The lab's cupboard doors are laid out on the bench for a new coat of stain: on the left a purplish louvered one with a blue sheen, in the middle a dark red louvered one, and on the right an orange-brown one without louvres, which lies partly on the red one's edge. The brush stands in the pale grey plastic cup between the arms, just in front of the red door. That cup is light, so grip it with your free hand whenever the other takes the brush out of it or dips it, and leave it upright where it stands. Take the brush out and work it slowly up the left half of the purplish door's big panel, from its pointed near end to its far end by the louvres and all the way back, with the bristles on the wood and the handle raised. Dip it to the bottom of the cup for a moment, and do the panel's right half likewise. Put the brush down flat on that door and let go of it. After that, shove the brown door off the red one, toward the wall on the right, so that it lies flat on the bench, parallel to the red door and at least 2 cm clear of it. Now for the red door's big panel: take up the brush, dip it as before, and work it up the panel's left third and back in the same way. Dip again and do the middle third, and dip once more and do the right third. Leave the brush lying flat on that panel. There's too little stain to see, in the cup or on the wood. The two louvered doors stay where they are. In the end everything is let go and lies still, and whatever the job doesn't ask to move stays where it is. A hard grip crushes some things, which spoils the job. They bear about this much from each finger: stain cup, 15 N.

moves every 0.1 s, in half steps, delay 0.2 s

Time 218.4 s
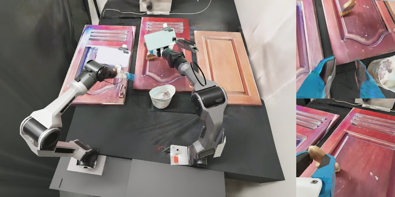C560 R507676441475551582595498530026 L479677389534577554593482468029

R510514523498504499490
R510514523
R510514523
R510514526
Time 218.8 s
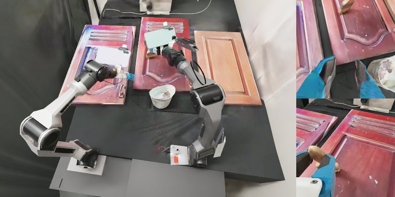C560 R507676444476550583596499529026 L479677389534577554593482468029

R511514524498502499490
R511514519
R509514518
R510514523497504500490
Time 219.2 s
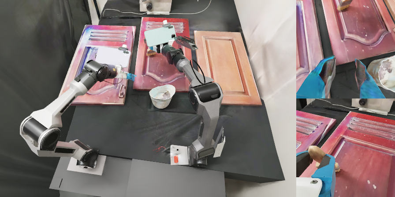C560 R507676448476550583596498528026 L479677389534577554593482468029

R510512523
R510512523497504500490
R511514524
R511514524498502499490
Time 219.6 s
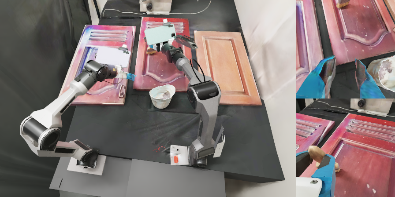C560 R507676451477549584596499527026 L479677389534577554593482468029

R511512519
R511514519
R511514522498504499490
R511514522
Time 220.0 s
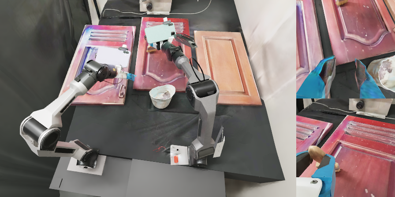C560 R508676455477548585596498527026 L479677389534577554593482468029

R510512523499504502490
R511512524
R511512524
R511512519
